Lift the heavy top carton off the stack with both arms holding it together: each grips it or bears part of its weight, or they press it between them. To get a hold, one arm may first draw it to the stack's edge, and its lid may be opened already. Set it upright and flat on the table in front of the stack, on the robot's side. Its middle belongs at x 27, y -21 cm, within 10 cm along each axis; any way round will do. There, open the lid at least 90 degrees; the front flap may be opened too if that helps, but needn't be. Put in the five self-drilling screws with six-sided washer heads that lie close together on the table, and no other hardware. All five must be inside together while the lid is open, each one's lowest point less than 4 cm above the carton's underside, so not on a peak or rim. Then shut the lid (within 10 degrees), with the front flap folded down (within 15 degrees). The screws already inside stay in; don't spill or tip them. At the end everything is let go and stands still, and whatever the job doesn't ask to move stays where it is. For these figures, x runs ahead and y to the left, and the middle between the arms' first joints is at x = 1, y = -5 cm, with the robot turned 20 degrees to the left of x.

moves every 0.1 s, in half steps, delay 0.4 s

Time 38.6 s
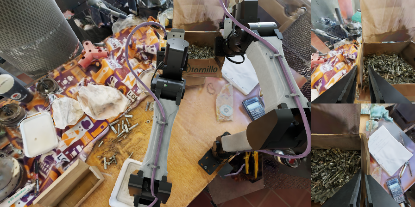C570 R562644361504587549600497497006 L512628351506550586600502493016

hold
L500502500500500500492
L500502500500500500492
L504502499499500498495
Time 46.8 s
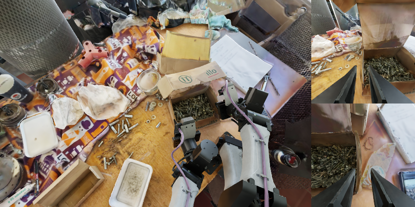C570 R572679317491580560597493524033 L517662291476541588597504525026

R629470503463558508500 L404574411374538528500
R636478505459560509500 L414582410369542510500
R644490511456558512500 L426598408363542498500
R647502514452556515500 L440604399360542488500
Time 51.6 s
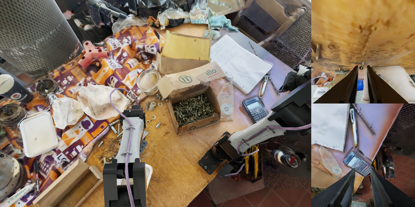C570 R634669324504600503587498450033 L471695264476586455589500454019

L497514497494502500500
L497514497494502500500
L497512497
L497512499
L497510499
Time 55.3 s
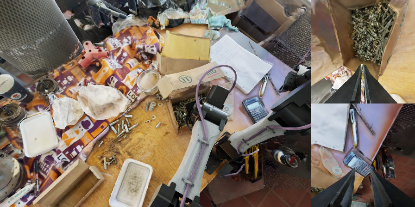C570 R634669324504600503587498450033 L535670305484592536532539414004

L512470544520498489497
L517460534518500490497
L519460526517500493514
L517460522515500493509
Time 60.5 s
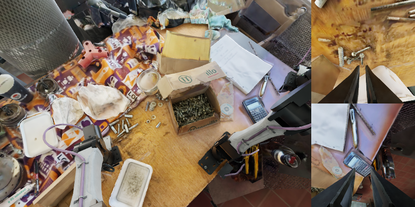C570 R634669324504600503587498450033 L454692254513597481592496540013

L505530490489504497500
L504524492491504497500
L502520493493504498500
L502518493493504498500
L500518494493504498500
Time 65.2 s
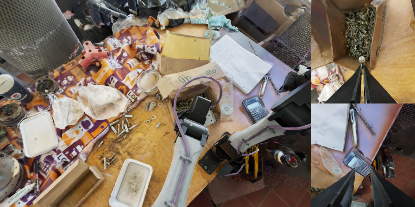C570 R634669324505600503587498450033 L533668297505592538535534412004

L487566557501488504500
L478546549503490503500
L479520545508490499500
L489486539512492498500
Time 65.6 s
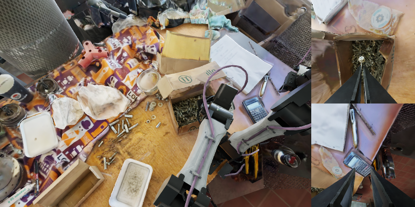C570 R634669324505600503587498450033 L553673311506590542531539413004

L496466535514494498500
L497460530514494498515
L495464525512494498515
L494448508510494499509
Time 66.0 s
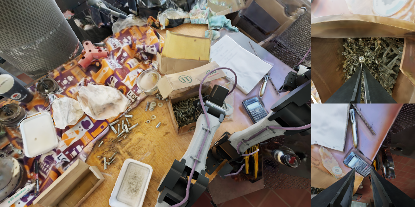C570 R634669324505600503587498450033 L551687315502592538532535412004

L494426496508494499500
L493386473508494499500
L490344451508494499500
L462328439512494498500
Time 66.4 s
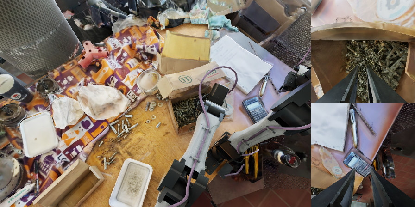C570 R634669324505600503587498450033 L551686316503592540532537413018

L431334436513494496500
L379376438511492496500
L348412452511492496500
L329442458509492495500
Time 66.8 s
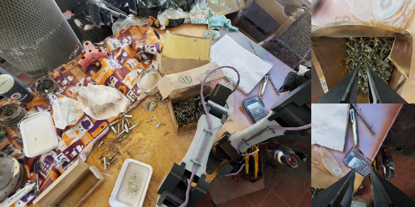C570 R634669324505600503587498450033 L551680312502592538532536412018

L334448461508492493500
L343452456505492490500
L349458448500490487500
L346470440495486485500
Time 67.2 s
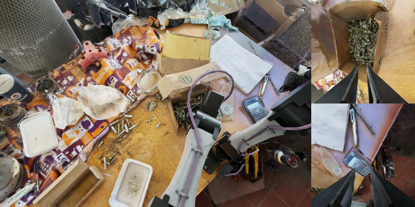C570 R634669324505600503587498450033 L533667298500593537534535413018

L345484434491486484500
L348502431492482488500
L352514430493480490500
L357526434498478492500
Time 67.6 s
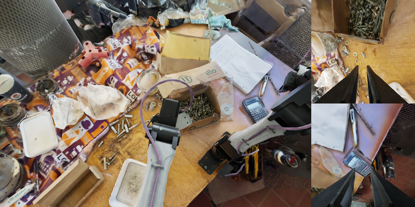C570 R634669324505600503587498450033 L504667289500595532543529415018

L359530446503476495500
L368536456503476497500
L380540465504478499500
L426548478498488494500
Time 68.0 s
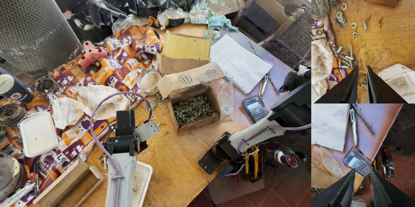C570 R634669324505600503587498450033 L473674276502598522559516421018

L465564484489496491500
L495550491487502492500
L505530496491502492500
L500504500
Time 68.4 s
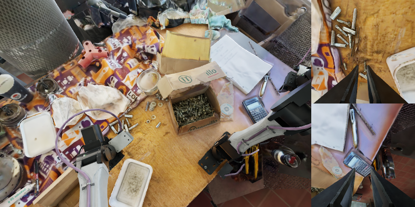C570 R634669324505600503587498450033 L452684267501598519572513431018

L499490504
L499488504
L499486504
L499488503
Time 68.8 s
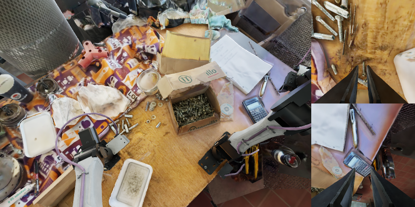C570 R634669324505600503587498450033 L452693265505599512572504430018

L499488503
L499488503
L497488505
L497488505
L499490503
L500492500
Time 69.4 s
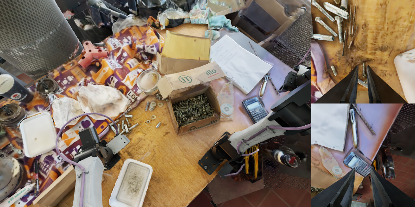C570 R634669324505600503587498450033 L452693266506599512572504430018

L499494498
L500494500
L499494503
L499494503
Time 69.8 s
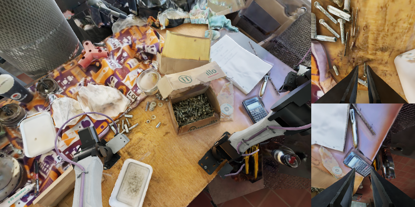C570 R634669324505600503587498450033 L452692266506599513571505430018

L499494503
L499494503
L499496503
hold
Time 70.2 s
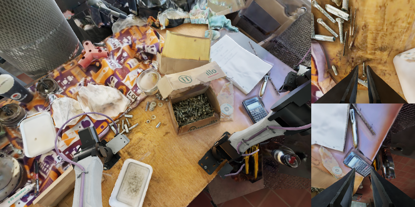C570 R634669324505600503587498450033 L452692266506599512571504430018

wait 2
L497504499500494500500
L493506498497488499500
L494512496497490499500
L496516495495490497500
L497524490493492498500
L498532488491494497500
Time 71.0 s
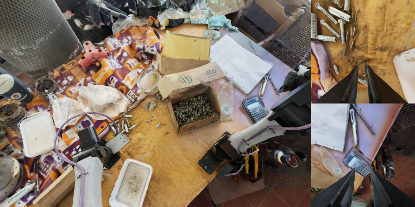C570 R634669324505600503587498450033 L452691266506599513572505431018

L498534488491494497500
L500538487488496495500
L500538485488496495500
L500536487490496495500
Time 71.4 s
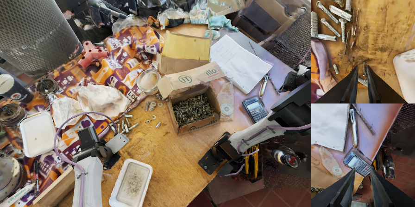C570 R634669324505600503587498450033 L452691266506599513573504432018

L499530490491496497500
L499526490493496498500
L497524490493496498500
L498522492493496498500
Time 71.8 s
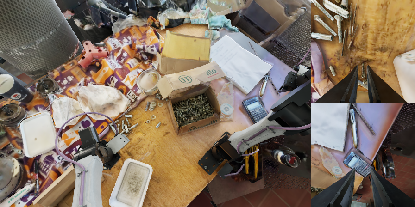C570 R634669324505600503587498450033 L452694265507599510573502432018

L498522492493496498500
L498522492493496498500
L498520492495496497500
L496512495
L497506499
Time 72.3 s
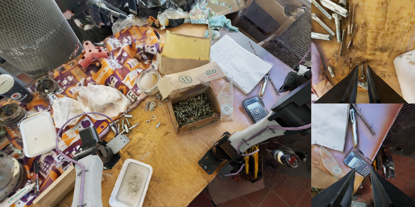C570 R634669324505600503587498450033 L453694265507599510573501432018

L499504498
L501504497
L501504497
L501504497
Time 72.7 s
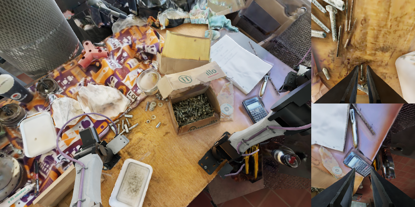C570 R634669324505600503587498450033 L452696264508599508574499433018

L501504497
L503504497
L503504495
L503504495
L503504495
L503502495498500501495
L503502495498500501495
L503502497498500501495
L503502497497500499495
L503502495497500499495
L504500492497500499495
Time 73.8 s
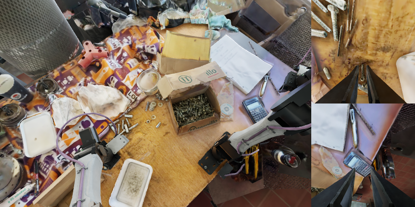C570 R634669324505600503587498450033 L452696265508599508575500433015

L506500492497500499495
L508500491
L506494492
L503488495500500500500
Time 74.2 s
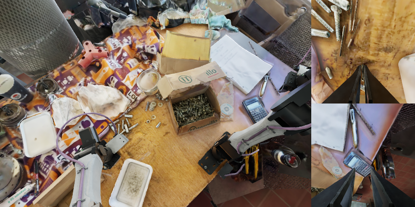C570 R634669324505600503587498450033 L451696265507599509575501434006

L500468500507500502508
L497448505513500506500
L497410518525500511500
L492374540540500519500
L535362564540514519500
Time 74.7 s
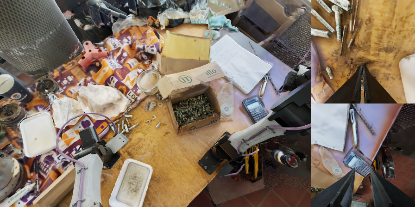C570 R634669324505600503587498450033 L451696265507599509575501434004

L584370574532528515500
L631388580520540510500
L642394583516540510500
L645400580518534511500
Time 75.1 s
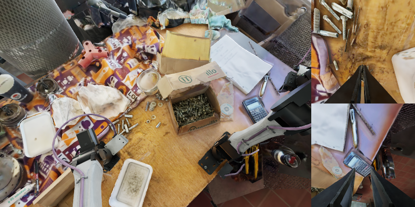C570 R634669324505600503587498450033 L452687266503599517575509434004

L648412576521528512500
L653436571523520514500
L653452571526514515500
L655456577530510516500
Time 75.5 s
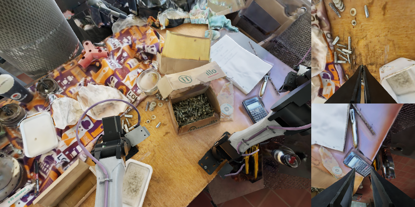C570 R634669324505600503587498450033 L475673277504597523556517419004

L655452591536508514500
L651454603536502507500
L646460609531496505500
L636470610525490500500
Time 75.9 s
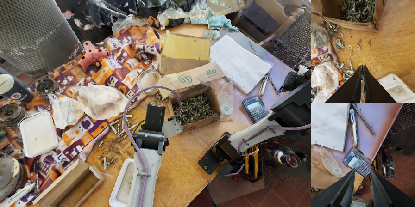C570 R634669324505600503587498450033 L503668284503596528539524411004

L628480604521490500500
L594506590515490500500
L562526581512490498500
L525546572510492499500
